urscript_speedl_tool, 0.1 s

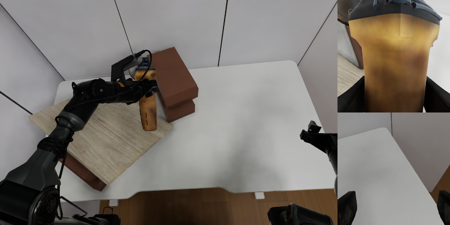R 391 591 239, 30 56 77, 93 0 -37, 85. L -127 578 391, 44 76 47, 87 -49 -2, 55. Camera 859, -9 88 47, 99 10 0

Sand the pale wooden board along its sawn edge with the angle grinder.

speedl(in_tool([0.000, 0.000, 0.000, 0.00, 0.00, 0.00]), a=5) # right
rq_move(38) # right
speedl(in_tool([0.063, -0.117, -0.037, 0.33, 0.12, -0.27]), a=5) # left
rq_move(217) # left
